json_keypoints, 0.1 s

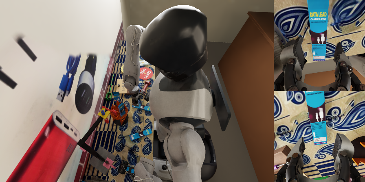R 212 -190 66, -21 11 -97, 29 96 4, 60. L 170 307 58, 15 -4 -99, -26 -97 0, 60. Camera 168 380 1055, 5 -57 -82, -100 -9 0
{"right": {"points": [237.0, -202.5, 183.0, 200.3, -228.2, 64.6, 223.9, -151.3, 68.0]}, "left": {"points": [152.4, 311.4, 177.0, 160.1, 268.4, 58.4, 180.7, 345.1, 58.5]}}

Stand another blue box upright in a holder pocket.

{"right": {"points": [225.3, -193.7, 179.8, 191.5, -224.0, 61.6, 211.6, -146.0, 63.3]}, "left": {"points": [152.1, 311.5, 176.7, 159.8, 268.2, 58.1, 180.5, 345.5, 58.2]}}
